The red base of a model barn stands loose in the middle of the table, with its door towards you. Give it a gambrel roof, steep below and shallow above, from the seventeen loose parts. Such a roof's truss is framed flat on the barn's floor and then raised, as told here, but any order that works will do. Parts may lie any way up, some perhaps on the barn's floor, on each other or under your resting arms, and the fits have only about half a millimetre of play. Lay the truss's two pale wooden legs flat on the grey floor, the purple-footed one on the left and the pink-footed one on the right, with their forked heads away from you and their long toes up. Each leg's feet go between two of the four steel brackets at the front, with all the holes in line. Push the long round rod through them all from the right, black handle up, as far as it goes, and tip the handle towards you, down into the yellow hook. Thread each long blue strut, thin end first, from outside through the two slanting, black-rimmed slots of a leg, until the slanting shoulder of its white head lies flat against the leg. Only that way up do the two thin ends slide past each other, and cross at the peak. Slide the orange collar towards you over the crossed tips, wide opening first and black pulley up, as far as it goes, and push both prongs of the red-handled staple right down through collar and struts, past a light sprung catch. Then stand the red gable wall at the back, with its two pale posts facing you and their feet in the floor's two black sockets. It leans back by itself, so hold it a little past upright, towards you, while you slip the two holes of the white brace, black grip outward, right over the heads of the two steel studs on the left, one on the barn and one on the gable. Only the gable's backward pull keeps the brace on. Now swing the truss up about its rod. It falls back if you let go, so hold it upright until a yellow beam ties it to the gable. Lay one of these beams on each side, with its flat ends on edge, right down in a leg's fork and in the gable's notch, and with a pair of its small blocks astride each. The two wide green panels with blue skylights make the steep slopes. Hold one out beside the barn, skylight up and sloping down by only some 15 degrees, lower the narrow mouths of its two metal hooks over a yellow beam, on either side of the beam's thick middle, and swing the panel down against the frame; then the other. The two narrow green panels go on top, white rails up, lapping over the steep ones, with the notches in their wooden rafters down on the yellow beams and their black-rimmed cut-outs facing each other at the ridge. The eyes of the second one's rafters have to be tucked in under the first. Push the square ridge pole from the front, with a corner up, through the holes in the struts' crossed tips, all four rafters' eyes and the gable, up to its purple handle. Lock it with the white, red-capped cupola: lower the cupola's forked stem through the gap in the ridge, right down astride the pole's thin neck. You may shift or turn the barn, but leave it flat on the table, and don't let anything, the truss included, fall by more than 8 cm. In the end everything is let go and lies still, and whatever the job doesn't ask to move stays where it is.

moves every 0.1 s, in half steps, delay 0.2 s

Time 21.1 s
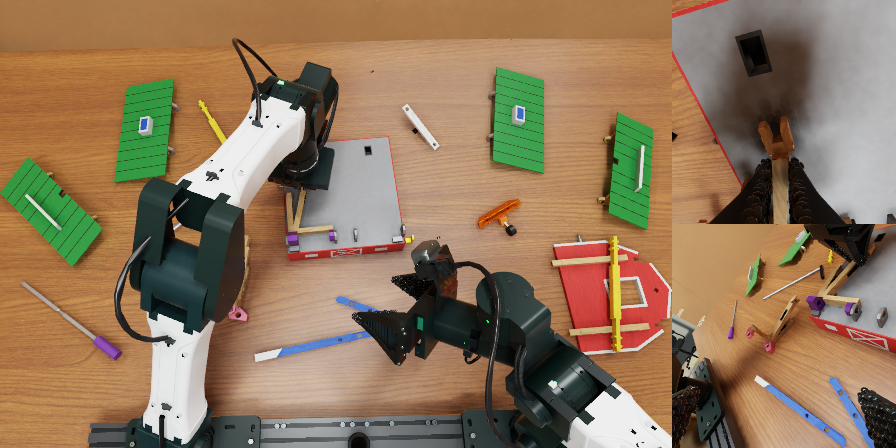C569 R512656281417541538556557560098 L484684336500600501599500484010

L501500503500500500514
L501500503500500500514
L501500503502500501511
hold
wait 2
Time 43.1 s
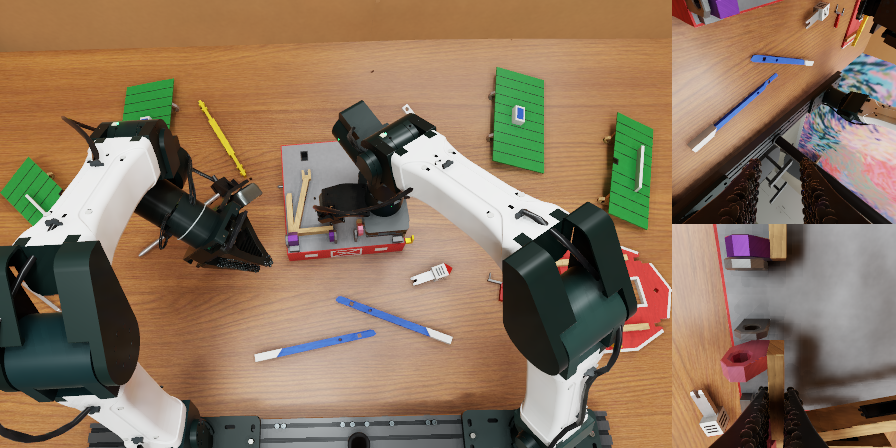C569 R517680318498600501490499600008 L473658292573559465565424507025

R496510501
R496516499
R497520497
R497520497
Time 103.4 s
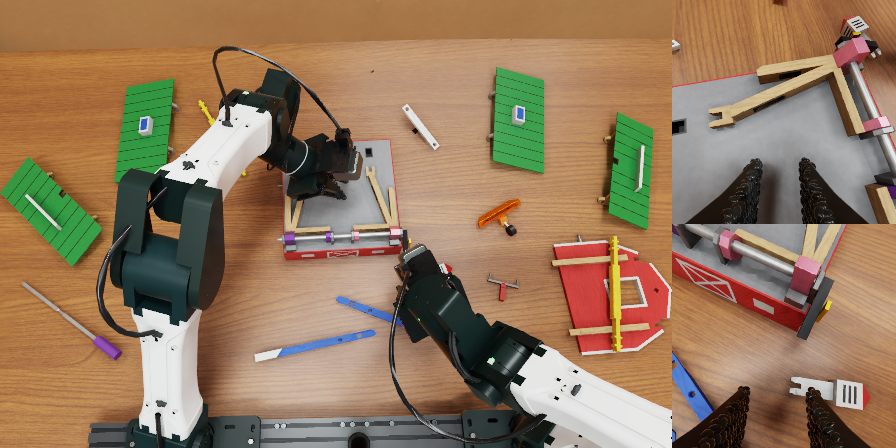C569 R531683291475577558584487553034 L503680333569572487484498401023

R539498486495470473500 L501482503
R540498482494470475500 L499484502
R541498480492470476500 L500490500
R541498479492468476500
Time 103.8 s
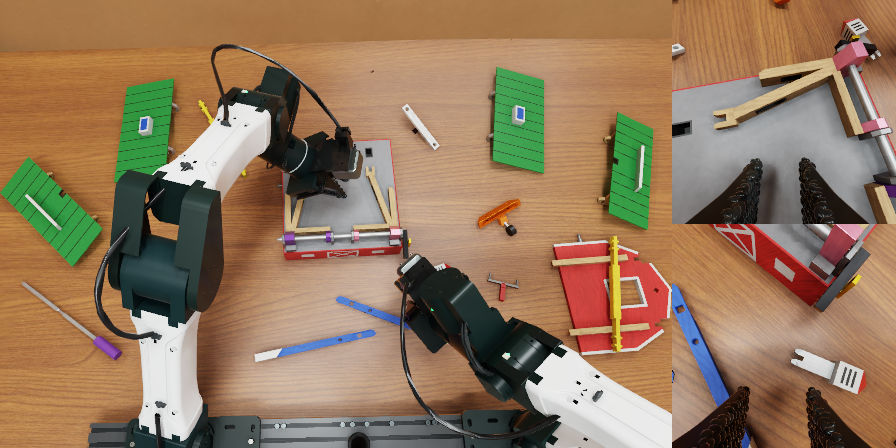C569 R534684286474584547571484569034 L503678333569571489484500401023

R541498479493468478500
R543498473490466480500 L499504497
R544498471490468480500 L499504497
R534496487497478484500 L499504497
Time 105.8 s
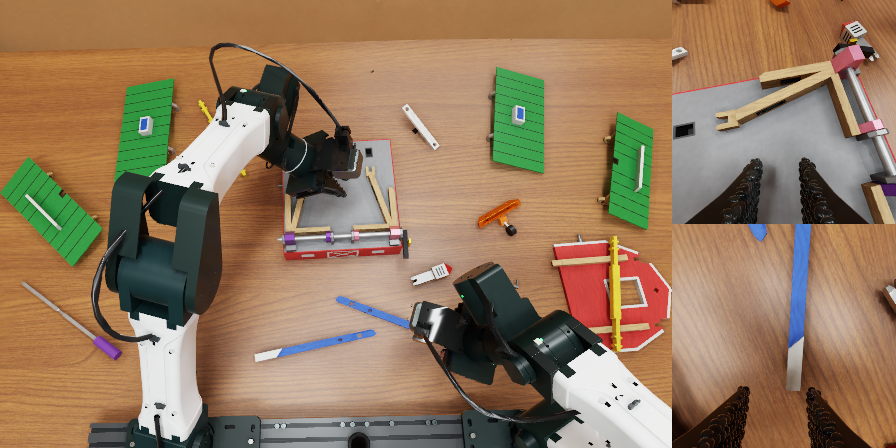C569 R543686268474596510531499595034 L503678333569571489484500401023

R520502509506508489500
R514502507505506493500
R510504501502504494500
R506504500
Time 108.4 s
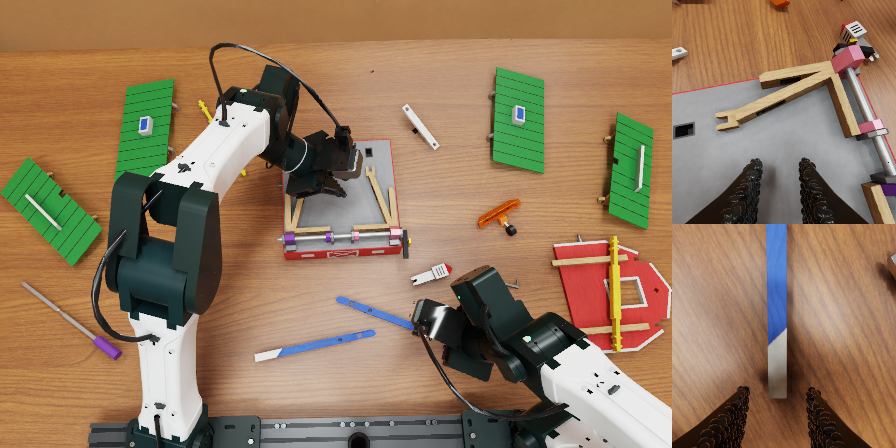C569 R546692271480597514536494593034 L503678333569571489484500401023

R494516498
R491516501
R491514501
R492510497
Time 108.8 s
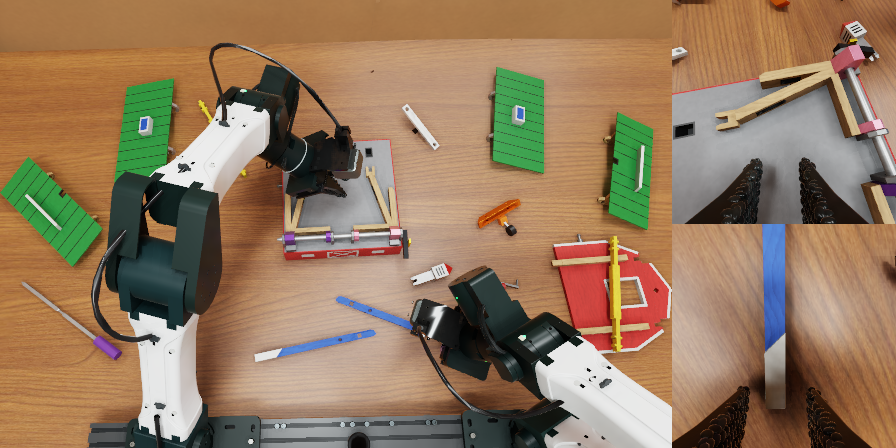C569 R545695272479597514536494593034 L503678333569571489484500401023

R494506498
R494504498
R494504498
R494504498
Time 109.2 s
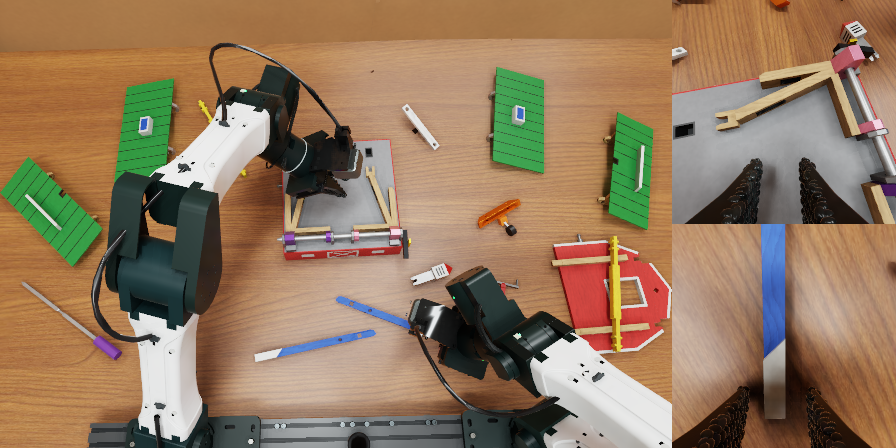C569 R545695271480597514536494593034 L503678333569571489484500401023

R496502499
R496502499
R496502499
R496502499
hold
R498502499500498500466
R499502497500498500466
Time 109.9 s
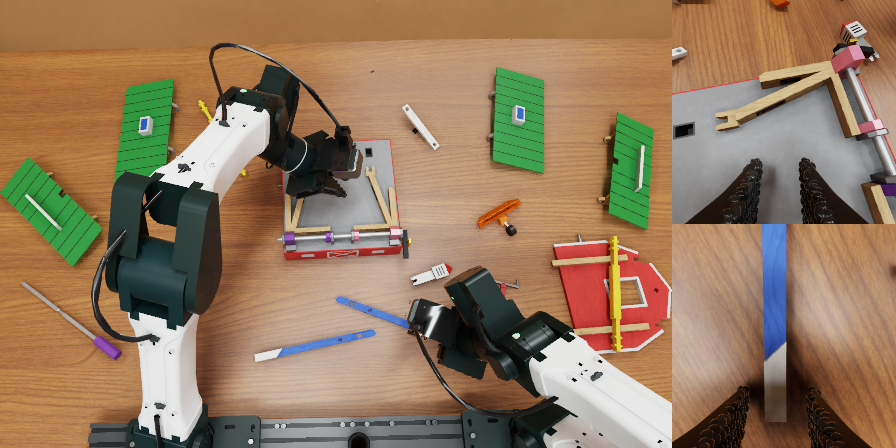C569 R545696271479597514535494593034 L503678333569571489484500401024

R498502499500500500489
R501502498500500500490
R501502498498500499490
hold
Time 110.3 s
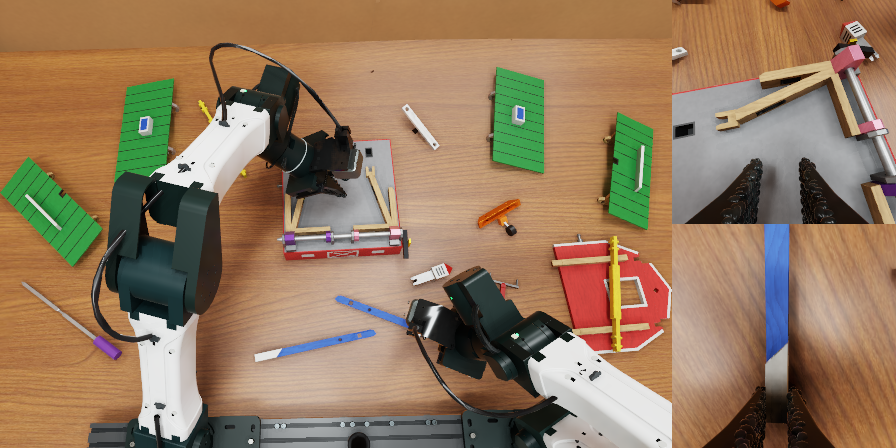C569 R544696272479597514535494594011 L503678333569571489484500401024

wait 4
R500482500499500502490 L487488508502496501500
R497462501 L471476515506494500500
R488434521504502512490 L455458520511490498500
R473408552510504525490 L440440526516484497500
R480410580515512529490 L447434524518486498500
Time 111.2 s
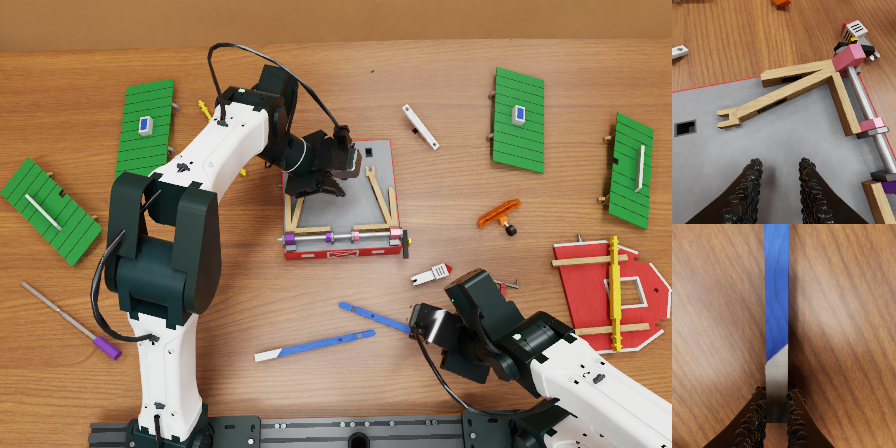C569 R545693269481598509535498594011 L501677334569571490486500401024

R494422589515514529490 L462442518517490500500
R505438582513514524490 L473458512513494500500
R520450577512512515490 L482474509508496501500
R532454577512512508490 L487482508508498501500
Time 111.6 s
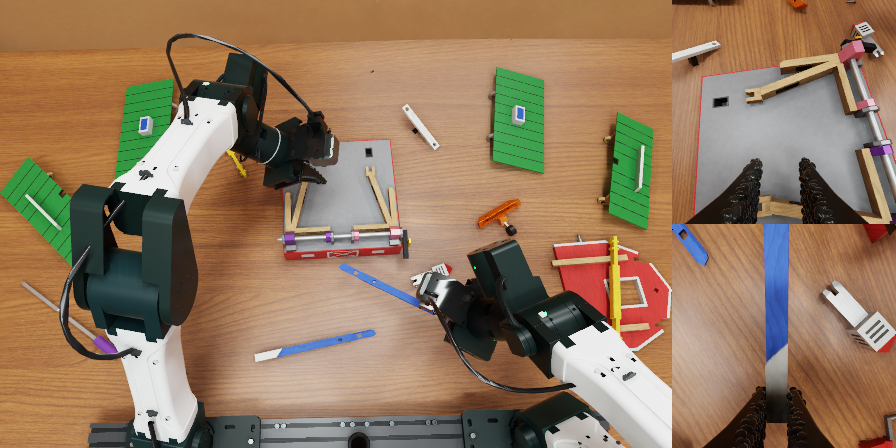C569 R545683281470594518546498589011 L494670336570571499492506400024

R542454580512514502490 L492484506506498500500
R531462562510508501490 L492484504506500500500
R545476546504508495490 L494482506508500501500
R560488534499508491490 L494480506508500501500
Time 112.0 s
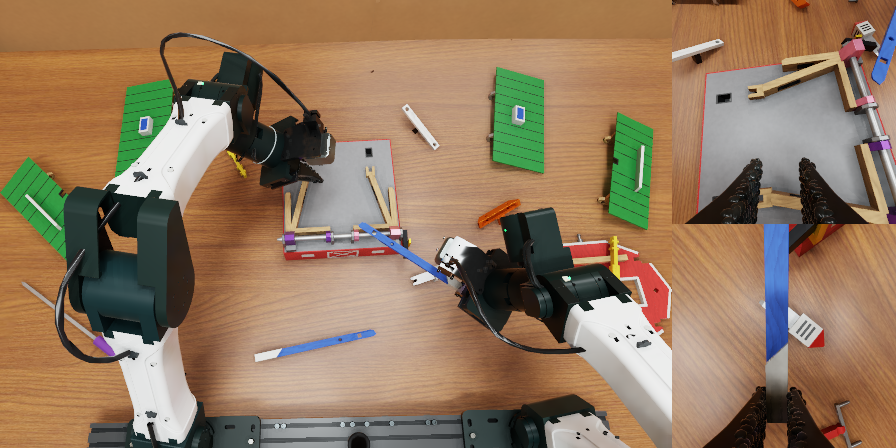C569 R551679291470593523555497584011 L493670336570571499493506400024

R569492533497510490490 L494482506506500500500
R557490531501506490490 L496488505
R546496518499504491490 L499496504
R539502510497502490490
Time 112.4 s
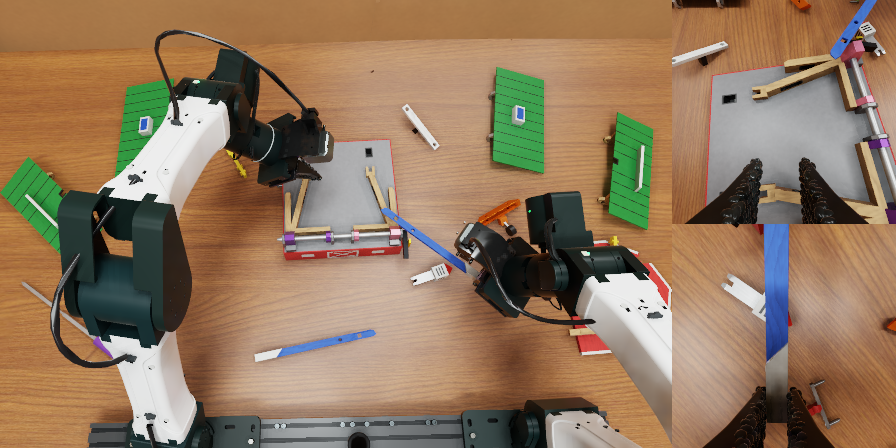C569 R559680294475595520561499579011 L492668337570571501493508401024

R534506506494502492490
R532504505496502492490
R528502506498502493490
R522502510
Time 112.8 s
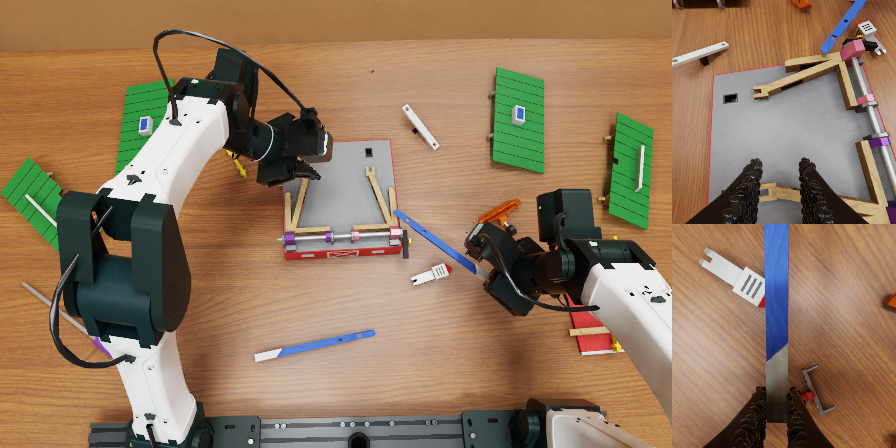C569 R563683292477596515562502578011 L492668337570571501493509401024

R518504510 L501498503
R515508512 L501498503
R514514507503502497490
R514512503
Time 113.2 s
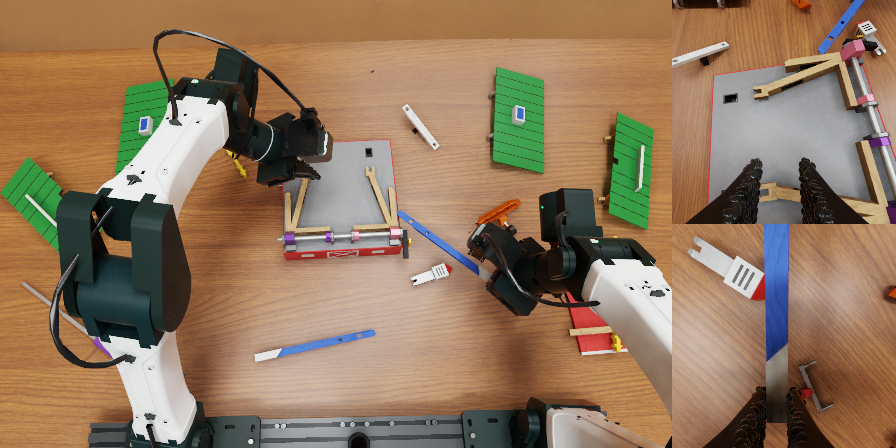C569 R564684293478596516562502578011 L492668337570571501493509401024

R514510496
R514506496
R514506496
R514506496
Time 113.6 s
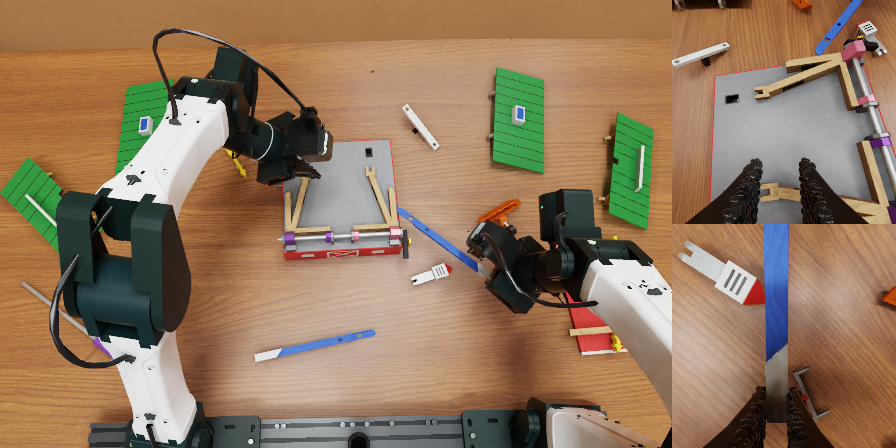C569 R564685294477596518563501578011 L492667337570571502493509401024

R514506496
R513502500
R508498503
R503496503
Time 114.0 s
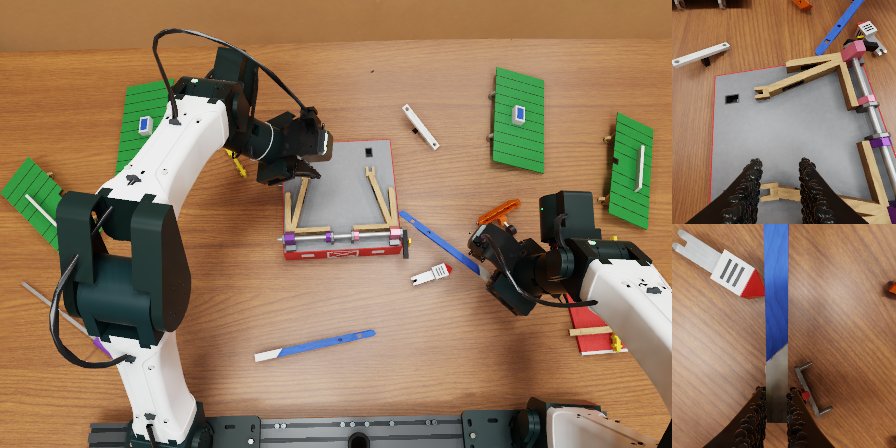C569 R565686293479596516564501577011 L492667337570571502493509401024

R501496504
R501496504
R501496504
R501496504
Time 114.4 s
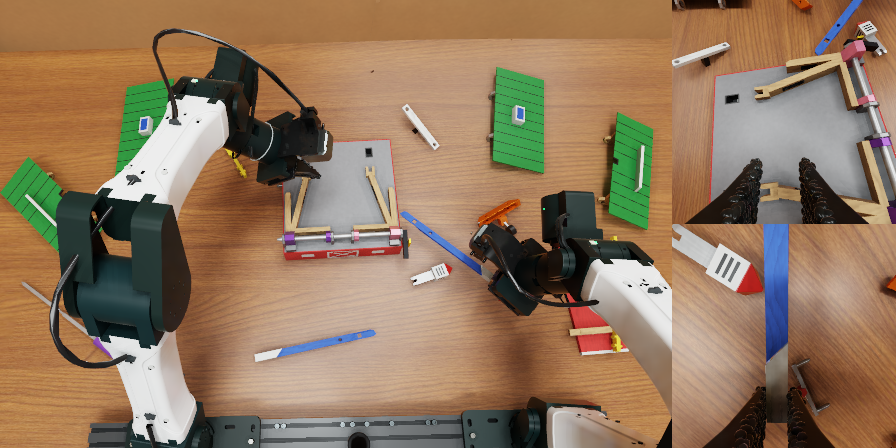C569 R566686293479596516563501578011 L492667337570571502493509401024

R499496504
R499496504
R499496504
R499496504
R499496504
R499496504
R499496504
R499496502
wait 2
R494496498498504499490
R489496496498506499490
R491496497498506499490
R489496496498506499490
R487494493501508498490
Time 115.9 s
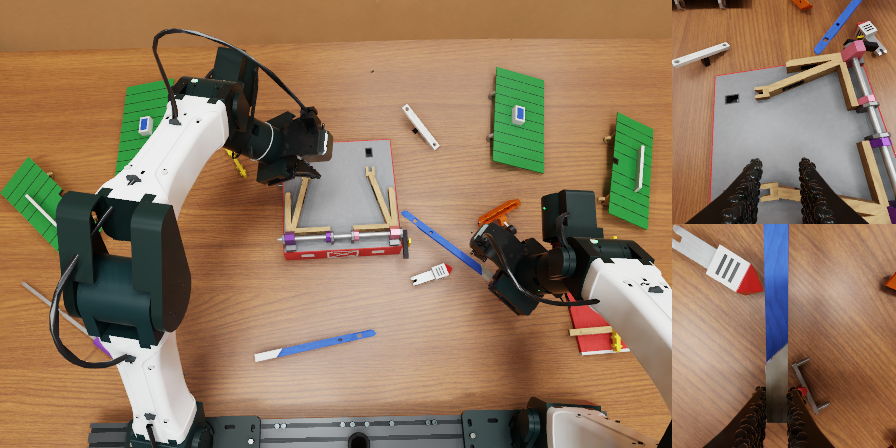C569 R565686293479597516564501576011 L492667337570571502493509401024

R486494493501506498490
R484494490
R489502488
R493504489
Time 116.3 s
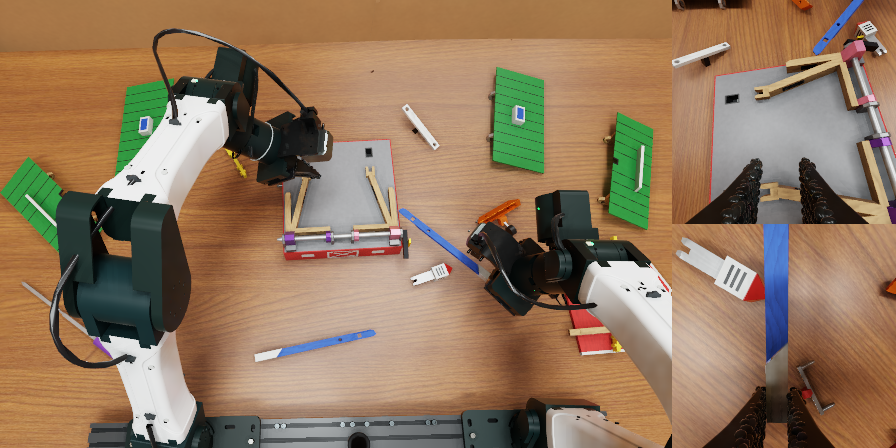C569 R563684293480597516566501575011 L492667337570571502493509401024

R495504490
R497504490
R497504490
R497504490
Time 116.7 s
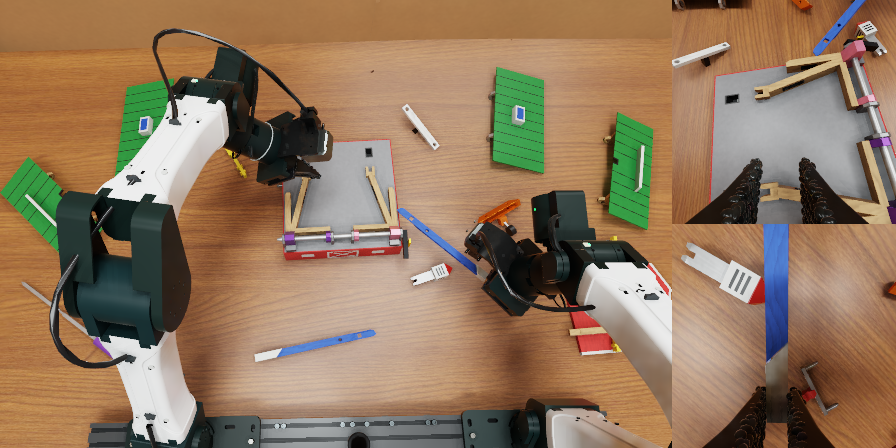C569 R563684293480597516566501575011 L492667337570571502493509401024

R497506490
R500506489
R501506492
R499504496
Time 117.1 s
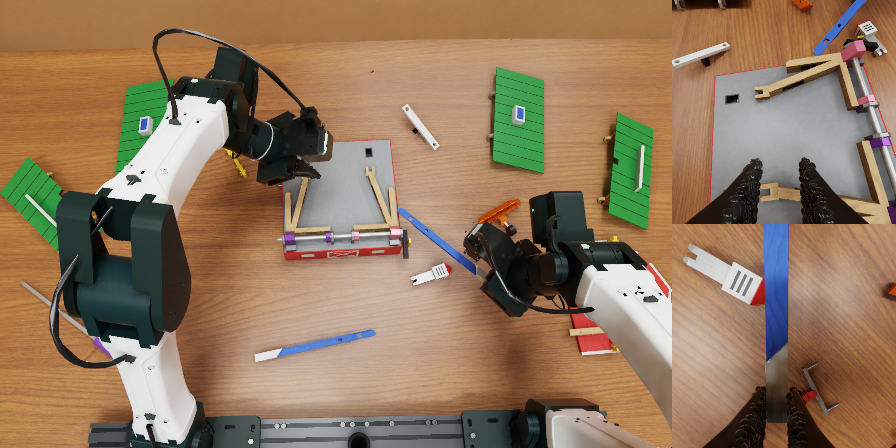C569 R562684292481597516567501574011 L492667337570571502493509401024

hold
hold
hold
hold
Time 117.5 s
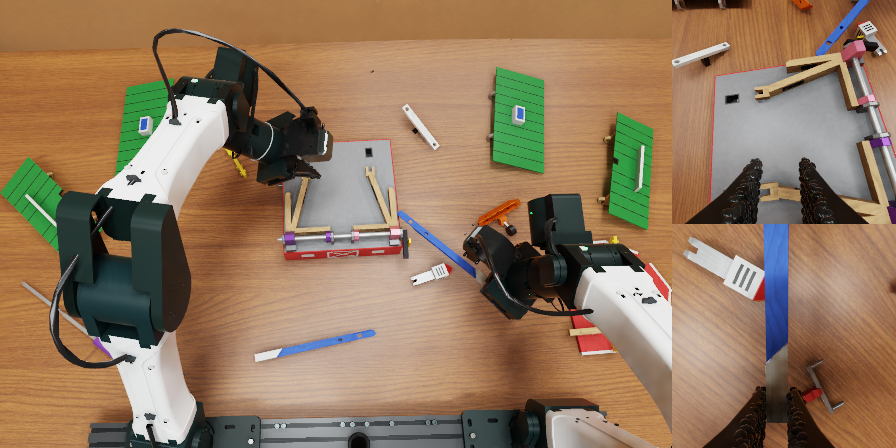C569 R562685291481597516567501574011 L492667337570571502493509401024

R495500507
R492500512
R488500517
R486500521
R482498526
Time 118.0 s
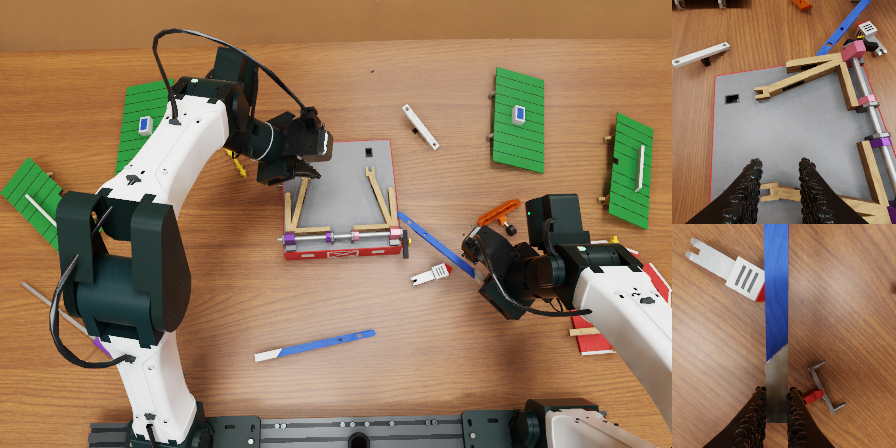C569 R562685291481597515567501574011 L492667337570571502493509401024

R480496527
R480496527
R480496527
R479496529
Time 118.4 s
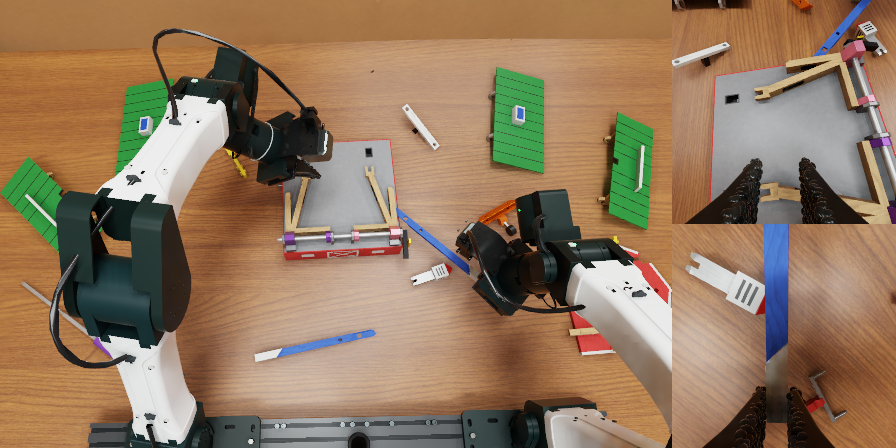C569 R560685293482597515568501574011 L492667337570571502493509401024

R479496529501500503490
R482496528
R482496526
R482494528502498501490
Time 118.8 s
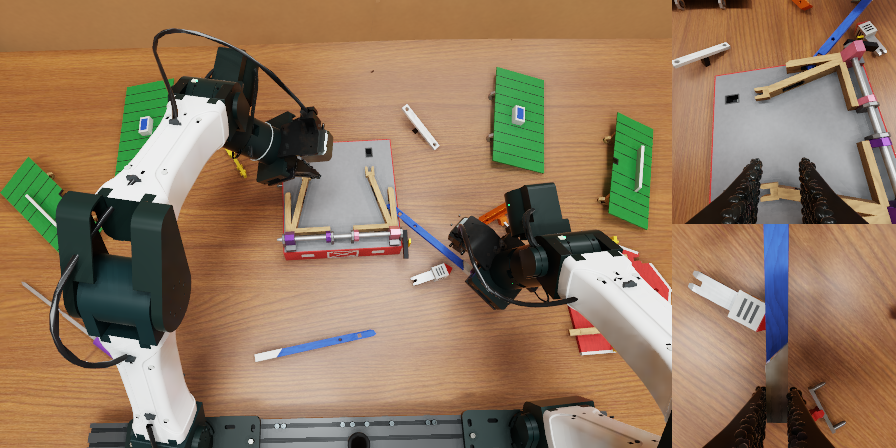C569 R557685295482597515568501573011 L492667337570571502493509401024

R480494527
R484496526
R488496521
R491496518
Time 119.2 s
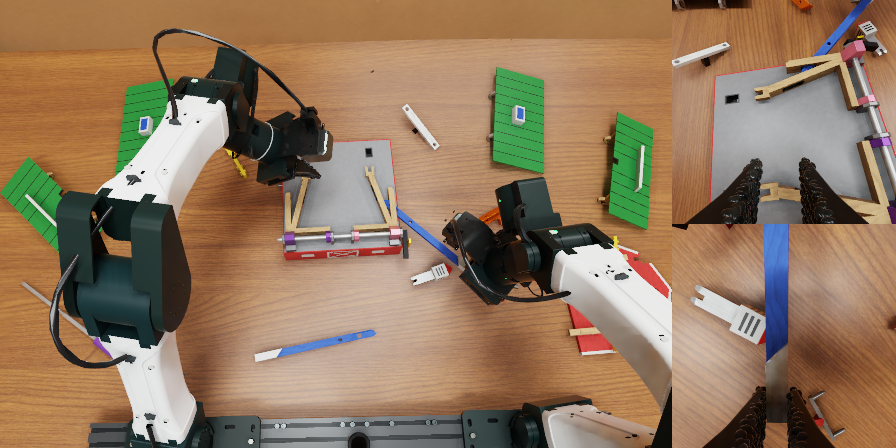C569 R555684297483597515568501573011 L492667337570571502493509401024

R491496518
R491496518
R491496518
R495496513
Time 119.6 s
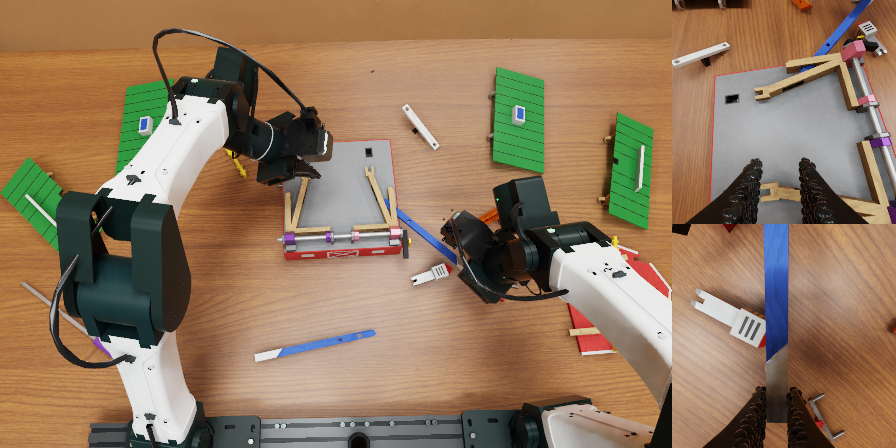C569 R555684298483597515568501573011 L492667337570571502493509401024

R497498509
R497498508
R498498506
R499498504
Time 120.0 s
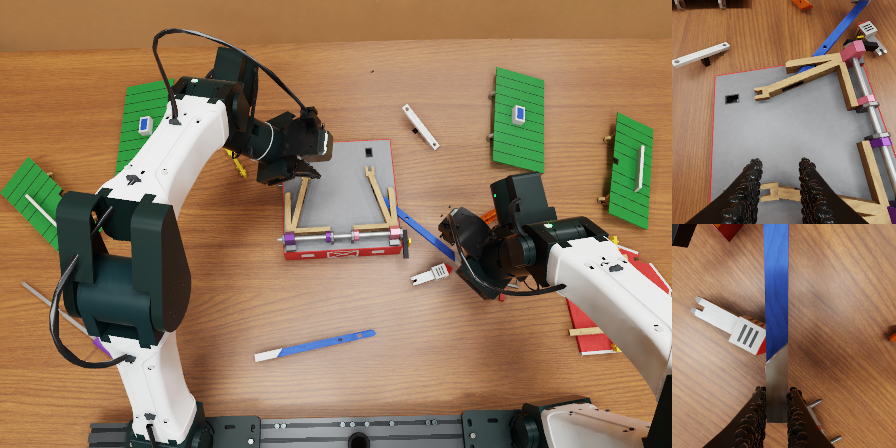C569 R554684299482597515567501574011 L492667337570571502493509401024

hold
R501498504
R499498504
hold
R486498514
R475500523499502502490
R466502530
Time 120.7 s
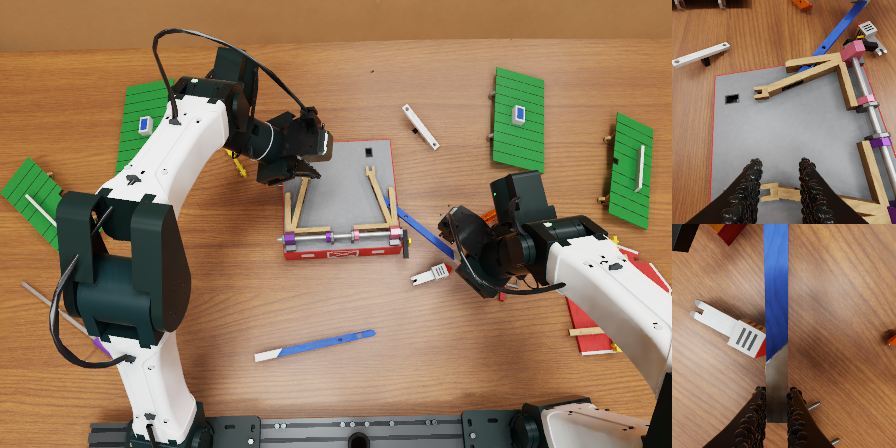C569 R554684300481597516567501575011 L492667337570571502493509401024

R462500531
R458498534
R458498534500504500490
R458498534
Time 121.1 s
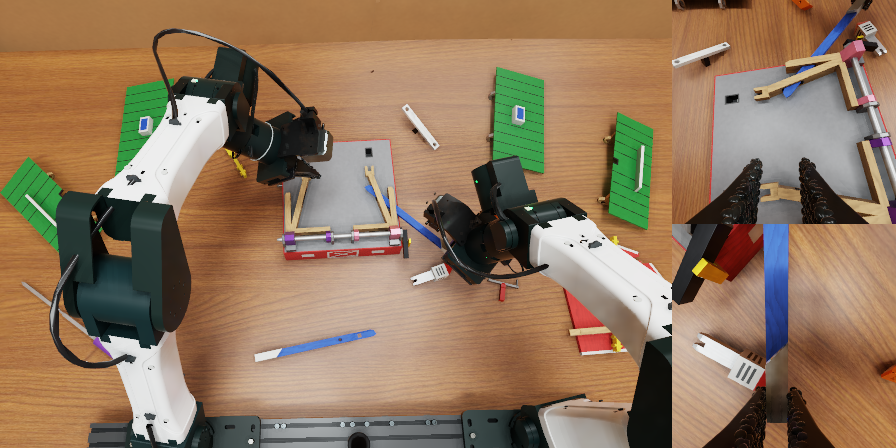C569 R547684306481597515566501575011 L492667337570571502493509401024

R458498534
R458498536
R458498534
R462498531502504501490
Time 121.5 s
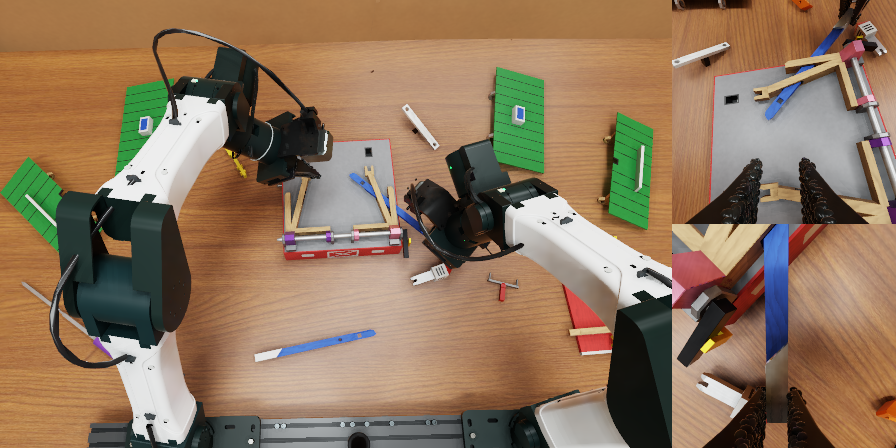C569 R541684312481597515566501575011 L492667337570571502493509401024

R465500526
R474498520
R478500515500502500490
R483500511
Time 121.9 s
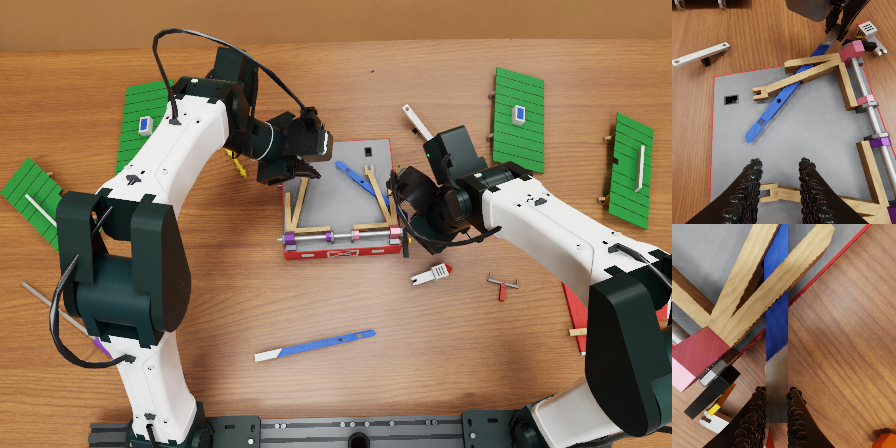C569 R535684318480597517566501575011 L492667337570571502493509401024

R484500509
R487498508
R487496506
R487496506500500500490
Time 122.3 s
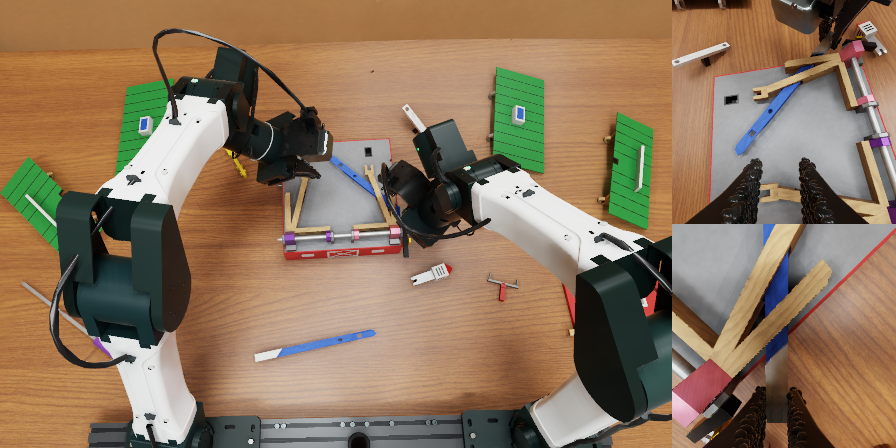C569 R532684320479596517566501575011 L492667337570571502493509401024

R485494507501500503490
R488494504
R490496503
R491496501
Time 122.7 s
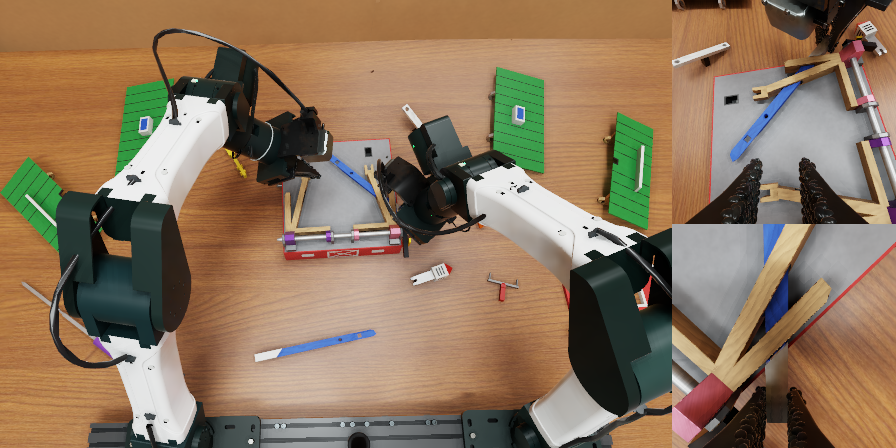C569 R531684321479596517566501575011 L492667337570571502493509401024

R491496501
R491496501
R491496501
R493496502
R494496500
R494496500
R494496500
R494496500
R494496500
